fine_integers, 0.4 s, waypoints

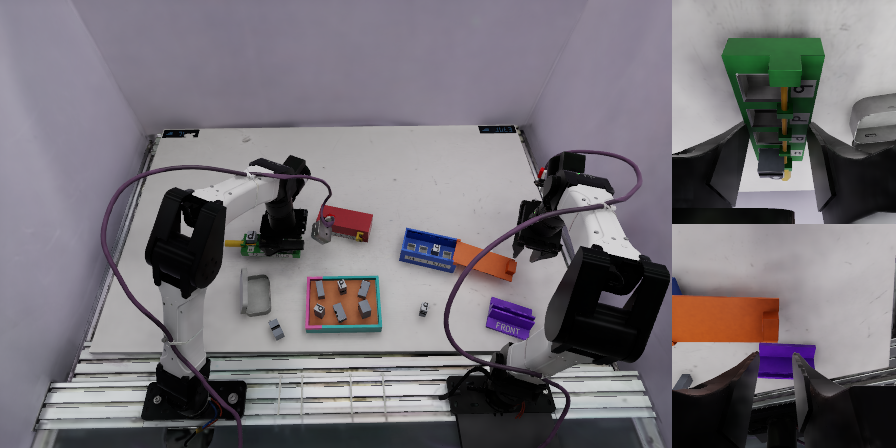R 266 -392 112, 24 -8 -97, -33 -94 0, 31. L 352 170 38, -1 1 -100, -100 7 1, 54. Camera -172 7 881, 56 1 -83, -2 -100 -2
26586,-39176,11188,30333,-5164,3881,3072,35158,17027,3820,21431,-22927,-229,5384

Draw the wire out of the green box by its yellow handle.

26580,-39205,11175,30345,-5160,3822,3008,34816,16986,2609,20173,-24224,173,1303
